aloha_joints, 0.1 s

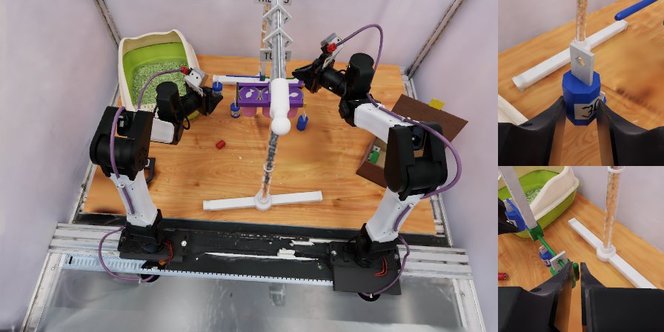R joints 12 104 67 34 -41 -1, 483 -86 239, 60 80 -4, 80 -60 -4, 6. L joints -6 106 45 55 34 3, 463 164 143, 76 -64 -9, -64 -77 1, 32. Camera -193 27 921, 46 2 -89, 6 -100 1
[-0.099, 1.850, 0.784, 0.962, 0.594, 0.057, 0.36, 0.210, 1.822, 1.177, 0.588, -0.715, -0.009, 0.06]

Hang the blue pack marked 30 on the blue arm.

[-0.090, 1.869, 0.806, 1.082, 0.650, 0.032, 0.18, 0.210, 1.822, 1.177, 0.588, -0.715, -0.009, 0.00]
